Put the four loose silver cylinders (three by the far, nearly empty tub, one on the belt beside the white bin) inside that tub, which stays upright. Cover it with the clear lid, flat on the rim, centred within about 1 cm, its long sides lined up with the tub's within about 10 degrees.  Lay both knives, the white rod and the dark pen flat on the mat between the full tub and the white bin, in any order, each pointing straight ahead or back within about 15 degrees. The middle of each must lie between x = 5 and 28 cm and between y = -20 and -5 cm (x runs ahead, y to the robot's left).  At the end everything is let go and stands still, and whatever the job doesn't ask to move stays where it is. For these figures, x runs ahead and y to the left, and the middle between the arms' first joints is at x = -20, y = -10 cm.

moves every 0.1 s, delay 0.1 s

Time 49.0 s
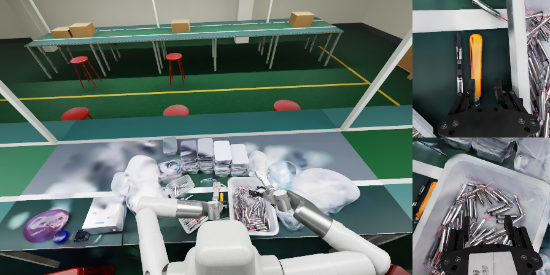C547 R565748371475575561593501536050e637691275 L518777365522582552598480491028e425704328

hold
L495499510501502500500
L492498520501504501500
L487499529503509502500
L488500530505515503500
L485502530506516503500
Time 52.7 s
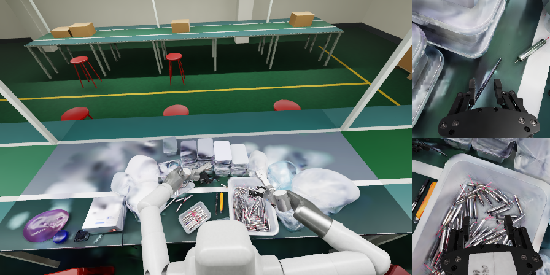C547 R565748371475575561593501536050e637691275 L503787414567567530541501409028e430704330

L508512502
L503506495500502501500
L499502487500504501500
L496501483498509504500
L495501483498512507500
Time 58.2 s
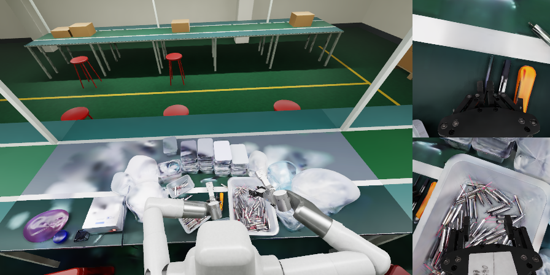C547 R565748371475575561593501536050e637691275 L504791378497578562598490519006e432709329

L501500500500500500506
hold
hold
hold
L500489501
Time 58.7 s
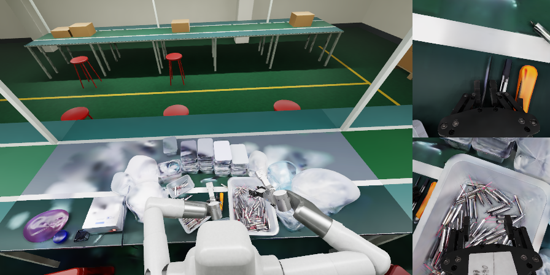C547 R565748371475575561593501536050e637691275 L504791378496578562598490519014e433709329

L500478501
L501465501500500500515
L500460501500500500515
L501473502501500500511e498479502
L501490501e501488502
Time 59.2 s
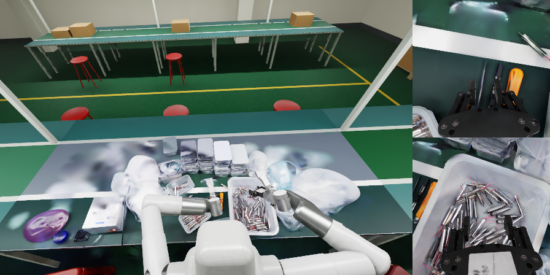C547 R565748371475575561593501536050e637691275 L503779378495579561598491519028e431703330

hold
hold
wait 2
L506500506500503500500
L511499513499505500500
L509499513499511501500
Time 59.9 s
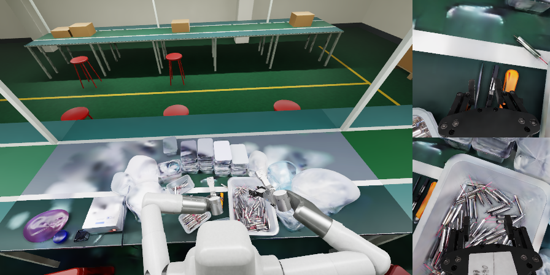C547 R565748371475575561593501536050e637691275 L505778379497579562598491516029e431700330

L507498510499516501500
L501499509499517502500
L501500509499518502500
L501500509499518503500
L500500509499517503500
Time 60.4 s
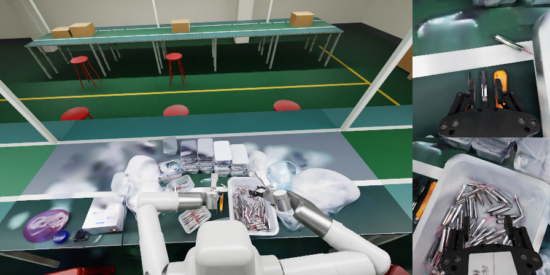C547 R565748371475575561593501536050e637691275 L510778383514581558599493485029e427697329

L502499509499517503500e489500496
L501500510499517503500e491501496
L502501509499517502500
L501501509500517503500
L501500510500517503500
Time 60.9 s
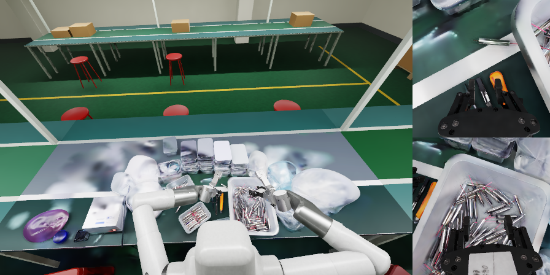C547 R565748371475575561593501536050e637691275 L512778386528583549588497453029e424694328

L501500510500518503500
L501500510501518504500
L502501509501517504500
L503501508501518503500
L503501508501518503500
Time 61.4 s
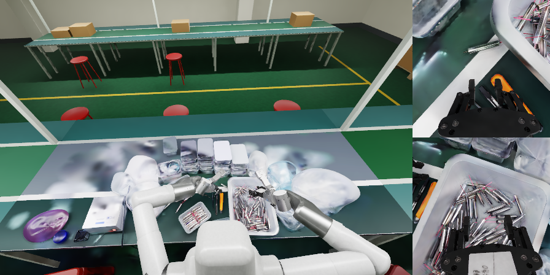C547 R565748371475575561593501536050e637691275 L515778389539584537568501426029e426690329

L502501509501517504500
L503500509501518504500
L503500509502518503500
L503500510502517503500
L502501509502518503500
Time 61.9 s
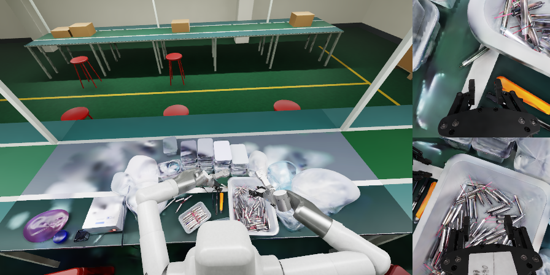C547 R565748371475575561593501536050e637691275 L517778392545586526542505409029e431687331

L503501510503518503500
L503501510503517503500
L504501509502518502500
L504501509503518502500
L503503509503517502500
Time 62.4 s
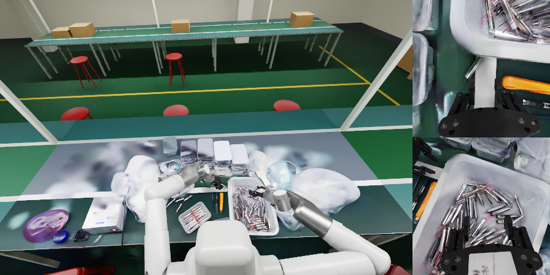C547 R565748371475575561593501536050e637691275 L519778396548587511505510401029e442686333

L504503507502512501500
L503503507501506501500
L503504505500504501500e507514501
L504503505501504501500e506515501
L506502505500503499500
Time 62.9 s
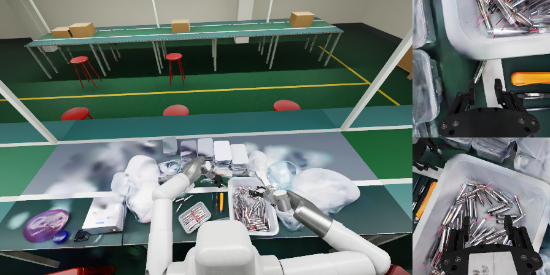C547 R565748371475575561593501536050e637691275 L520780399547588505488513402029e449690334

L504501503
L501502502
hold
hold
hold
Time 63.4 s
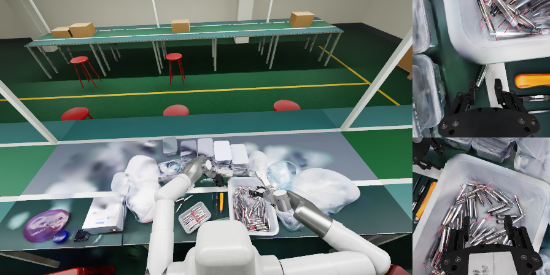C547 R565748371475575561593501536050e637691275 L522780400548588504486513402029e451693334

L505510500501501499500
L510519500502503498500
L512525498502503498500
L511524499
L508519500
L507514500
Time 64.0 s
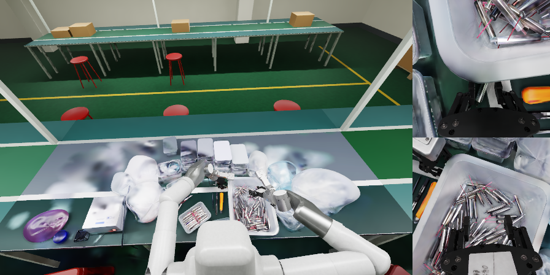C547 R565748371475575561593501536050e637691275 L526788400550586505483516403029e455700334

L503509500500500500483
L501507500500501500483
L499504500500500500476e498508499
L499503501500500500485e496505500
L498502500500499499489
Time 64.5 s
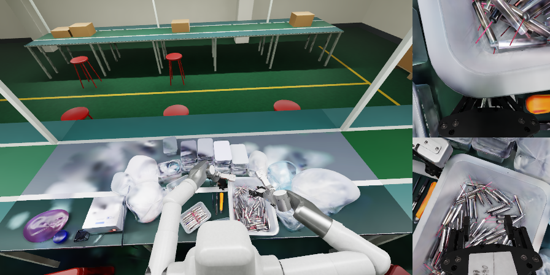C547 R565748371475575561593501536050e637691275 L528791400550586505481516403012e458704334

L498502500500499500490
L498502499500499501490
L491498500
L485494500
L479483501
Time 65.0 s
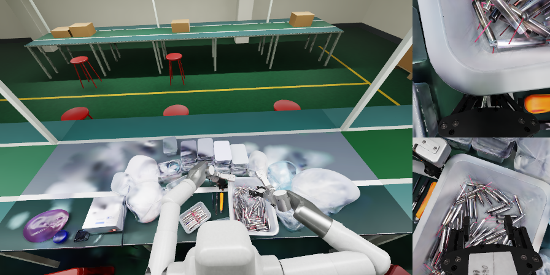C547 R565748371475575561593501536050e637691275 L527791399551586505482516403011e456702334

L478473502
L486465503
L495462503
L500475502e492490500
L499490502e495499500
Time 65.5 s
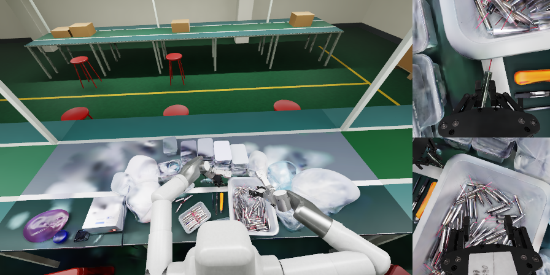C547 R565748371475575561593501536050e637691275 L520778400550587505482516403011e447694334

hold
hold
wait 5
L490498500
L479497500499499500490
L468496502498497500490
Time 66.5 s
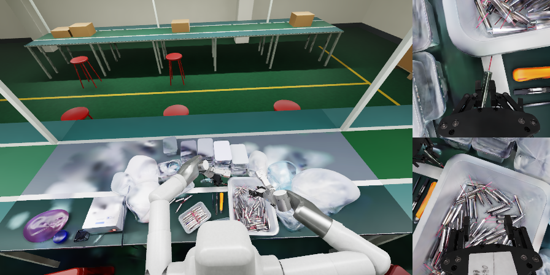C547 R565748371475575561593501536050e637691275 L518777399550586505483516403011e443693334

L463497501498496501490
L467498501498497501490
L467498500498497501490
L465499500498496500490
L462498501498496500490
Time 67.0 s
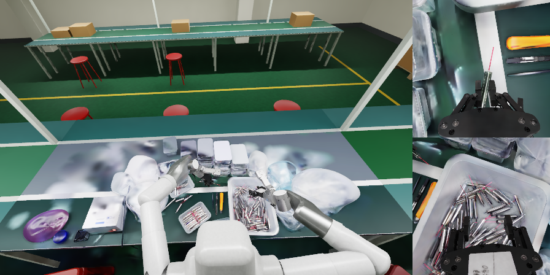C547 R565748371475575561593501536050e637691275 L501776399550587505488512401011e433690331

L462498500498496501490
L463498500498496501490
L462499500498496501490
L462499501498496500490
L462498501498496500490
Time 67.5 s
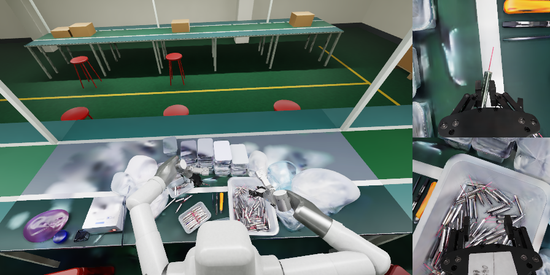C547 R565748371475575561593501536050e637691275 L483775398549587505496508400011e422689327

L462499501498496501490
L461499502498496501490
L461499502498496500490
L462499502498496500490
L463504501498496500490
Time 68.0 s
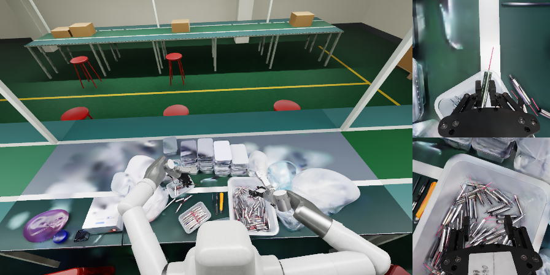C547 R565748371475575561593501536050e637691275 L467775397549587504501504400011e416689323

L463508501498495500490
L472509500498496501490
L480513500
L485519500499499500490
L489522499
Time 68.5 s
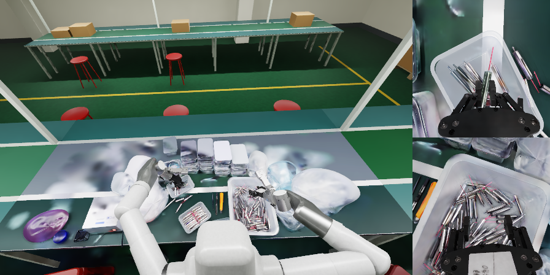C547 R565748371475575561593501536050e637691275 L451779397548587505507501400011e412691321

L496520499
L501511499500501500514
L501504500500500500513
L500500501500500500511
L500500500
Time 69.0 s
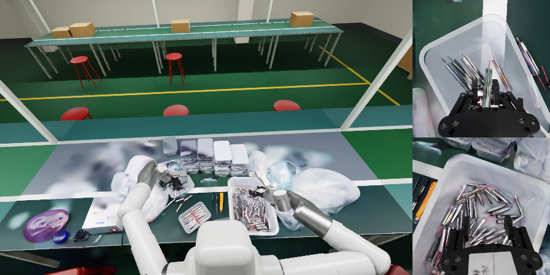C547 R565748371475575561593501536050e637691275 L449785397548587504508500400022e413695322

hold
hold
hold
L501492500
L501483500
L499471501
